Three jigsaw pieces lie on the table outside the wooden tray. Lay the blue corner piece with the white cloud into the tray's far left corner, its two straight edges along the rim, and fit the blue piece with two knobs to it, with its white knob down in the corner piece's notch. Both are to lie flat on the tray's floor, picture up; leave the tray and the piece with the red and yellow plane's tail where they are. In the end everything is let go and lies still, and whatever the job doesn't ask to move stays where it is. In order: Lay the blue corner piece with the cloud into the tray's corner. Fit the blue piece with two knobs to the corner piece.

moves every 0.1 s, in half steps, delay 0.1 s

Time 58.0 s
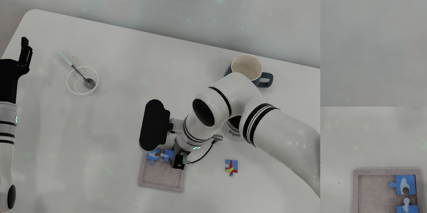C566 R508695304485599503514499599029e550586266 L415651358499484599600495501062e424616255

R494502502
R489504505
R490504503
R490504501
R490506501
R490506501
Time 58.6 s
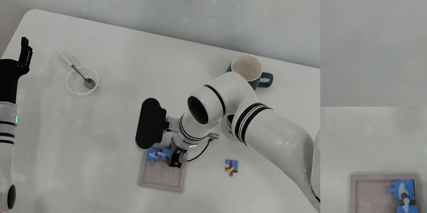C566 R506696305485599503514499599029e548587266 L415651358499484599600495501062e424616255

R494504500
R498504499
R499504498
R501504498
hold
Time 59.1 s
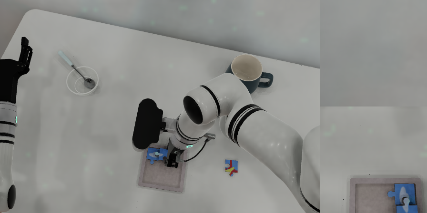C566 R504697305485599503514499599029e545588265 L415651358499484599600495501062e424616255

R502504499
hold
hold
hold
hold
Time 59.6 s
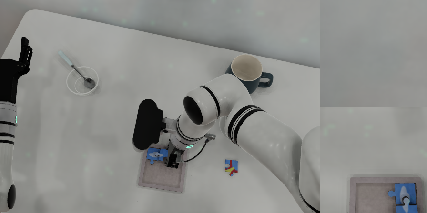C566 R505697305485599503514499599029e545588265 L415651358499484599600495501062e424616255

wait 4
R500500500500500500509
R500500500500500500509
R500500500500500500506
hold
hold
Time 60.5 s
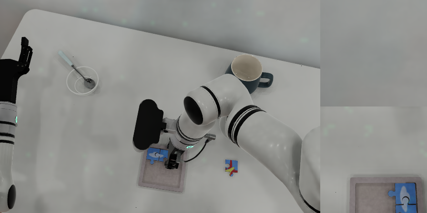C566 R505697305485599503514499599036e546588265 L415651358499484599600495501062e424616255

hold
R500496500
R500492500
R515478500
R529466498
R539456500
R540452501
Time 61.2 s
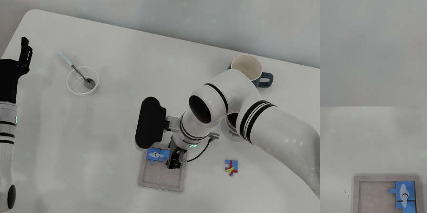C566 R507691303484599502514500599036e552584267 L415651358499484599600495501062e424616255

R530462502
R521474502
R513488501
R509496502
hold
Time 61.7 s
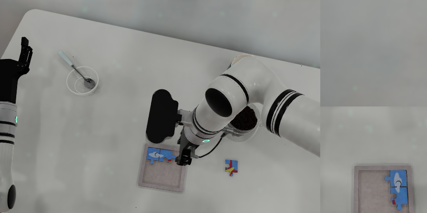C566 R511685304485599503514499599036e558580268 L415651358499484599600495501062e424616255

hold
hold
hold
hold
hold
